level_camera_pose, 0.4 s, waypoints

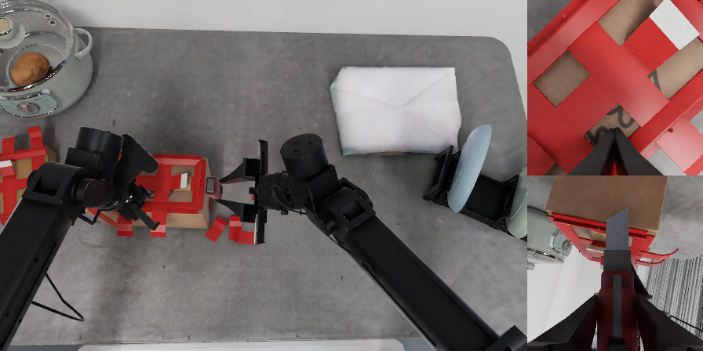R -38 660 192, -85 52 14, -3 20 -98, 28. L -193 729 198, 21 96 20, 73 -2 -69, 0. Camera 880, 5 95 32, 100 -5 0
R490665298415552514497520402028 L452682299521596520573498431000

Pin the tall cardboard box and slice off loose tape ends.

R494660298415551513498520402000 L449688295514598510573496432000
